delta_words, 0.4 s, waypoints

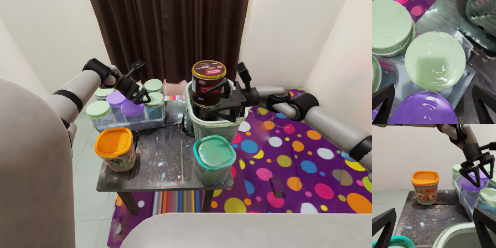R 74 357 440, -99 13 -2, -2 0 100, 89. L -186 463 617, 47 78 41, 66 0 -75, 89. Base. Camera 619, -1 72 70, 100 1 0

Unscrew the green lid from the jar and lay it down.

R right 0 tipaway 0 open 1 L right 11 down 38 away 7 ccw 1 open 1 B500500500
